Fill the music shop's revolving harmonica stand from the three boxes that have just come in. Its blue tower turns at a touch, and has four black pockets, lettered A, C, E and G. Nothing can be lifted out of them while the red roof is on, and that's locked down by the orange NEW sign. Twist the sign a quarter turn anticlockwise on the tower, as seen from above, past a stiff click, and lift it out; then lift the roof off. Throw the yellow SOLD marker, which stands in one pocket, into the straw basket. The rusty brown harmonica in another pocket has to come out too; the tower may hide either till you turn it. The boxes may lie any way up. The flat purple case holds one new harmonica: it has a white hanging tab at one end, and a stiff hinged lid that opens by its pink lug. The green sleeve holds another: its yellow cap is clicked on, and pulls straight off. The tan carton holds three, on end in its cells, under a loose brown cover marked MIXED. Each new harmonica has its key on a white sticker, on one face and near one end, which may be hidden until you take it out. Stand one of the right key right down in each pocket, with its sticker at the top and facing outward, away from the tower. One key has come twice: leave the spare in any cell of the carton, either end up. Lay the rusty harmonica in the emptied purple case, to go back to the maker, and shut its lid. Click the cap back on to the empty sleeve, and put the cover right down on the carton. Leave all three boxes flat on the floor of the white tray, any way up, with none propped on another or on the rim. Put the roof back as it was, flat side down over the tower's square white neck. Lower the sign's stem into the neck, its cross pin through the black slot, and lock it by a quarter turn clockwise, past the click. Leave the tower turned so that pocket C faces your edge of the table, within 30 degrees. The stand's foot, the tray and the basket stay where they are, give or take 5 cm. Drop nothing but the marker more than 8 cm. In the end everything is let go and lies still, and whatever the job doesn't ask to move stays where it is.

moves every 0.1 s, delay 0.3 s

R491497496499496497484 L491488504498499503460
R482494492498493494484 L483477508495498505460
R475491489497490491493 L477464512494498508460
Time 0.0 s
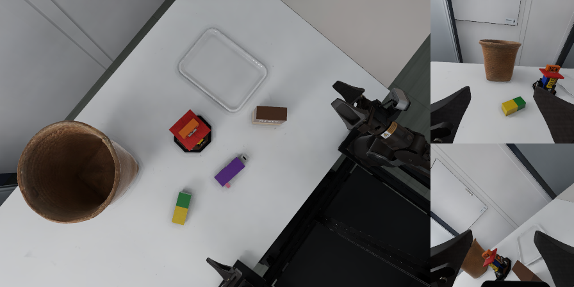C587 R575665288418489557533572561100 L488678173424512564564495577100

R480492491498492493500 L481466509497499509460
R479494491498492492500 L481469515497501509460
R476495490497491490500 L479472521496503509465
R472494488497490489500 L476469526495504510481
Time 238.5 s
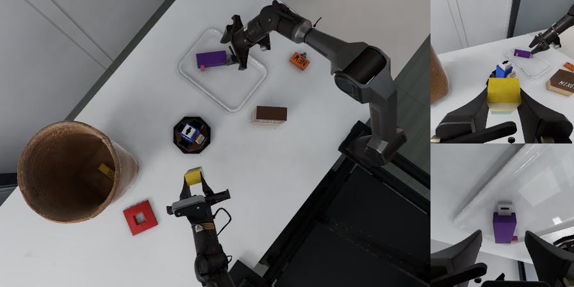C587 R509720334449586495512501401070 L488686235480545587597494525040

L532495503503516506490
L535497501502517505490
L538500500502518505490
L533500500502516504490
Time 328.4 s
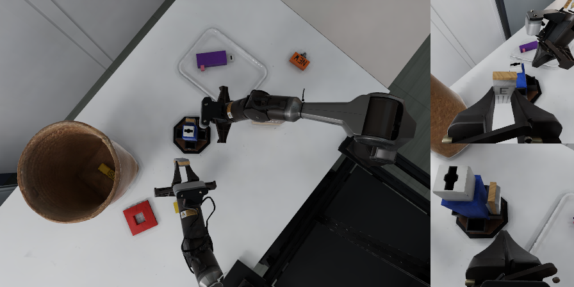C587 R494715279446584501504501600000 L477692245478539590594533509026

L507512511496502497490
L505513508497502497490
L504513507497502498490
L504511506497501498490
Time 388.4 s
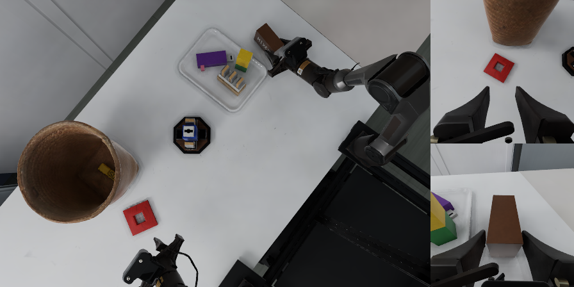C587 R549722342445549568578500563058 L458690187453582533559501581043

hold
R507494490
R514487481
R513482470500499500484
R506480464500497500484
R501486474500497500493
R492490476500497500500
R483490473500496500500
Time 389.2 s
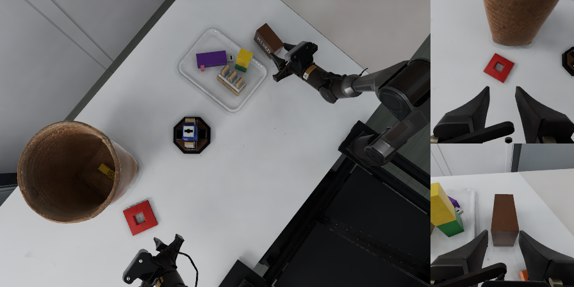C587 R552718335445549567577500563047 L458690187453582533559501581043

R478489468500495500500
R485493477500496500500
R486493477500496500500
R483492473499496500500
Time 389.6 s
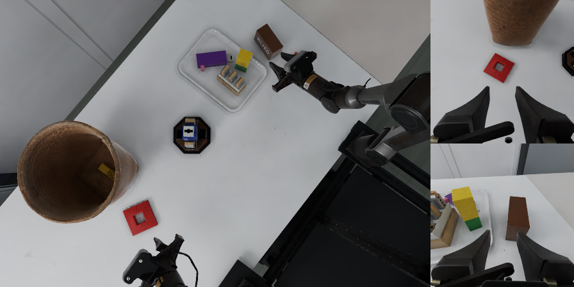C587 R548714326441548565574501567043 L458690187453582533559501581043

R478489468499495500500
R485492478500497500500
R484491480500497500500
R482489480501497501500
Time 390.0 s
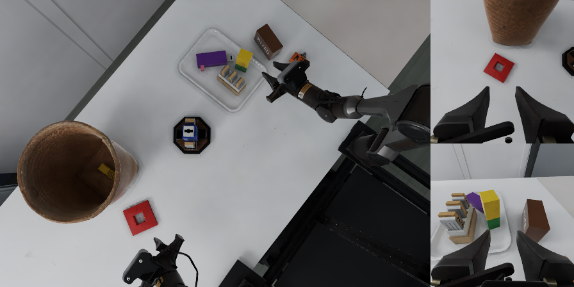C587 R542711317438549561571501571043 L458690187453582533559501581043

R480488478500496501500
R482489481500496501500
R486491485
R486493490
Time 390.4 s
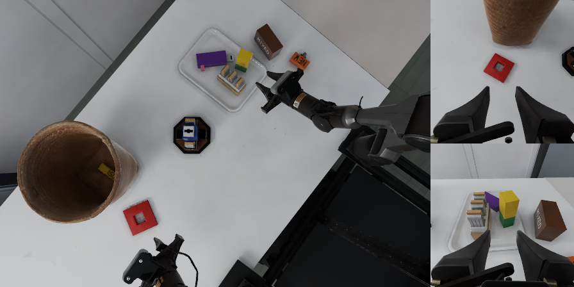C587 R537709309436549559568501574043 L458690187453582533559501581043

R487495494501498501500
R487496497
R488499497
R489501497
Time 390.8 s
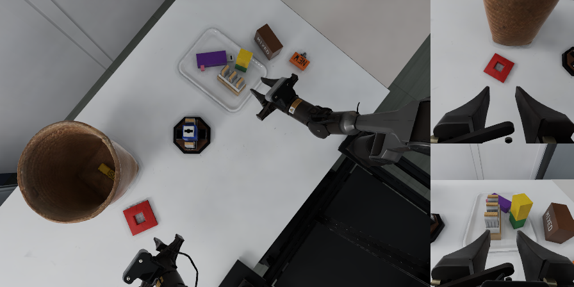C587 R532707304434549557566501575043 L458690187453582533559501581043

R489502498
R489502498500498500500
R492501498
R495502499
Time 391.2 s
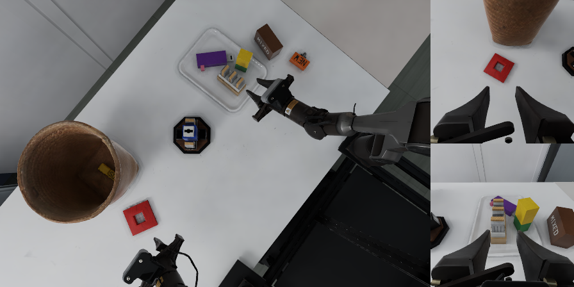C587 R529706303433548556565501576043 L458690187453582533559501581043

R496502499
R496501499
R496501499
R497501499
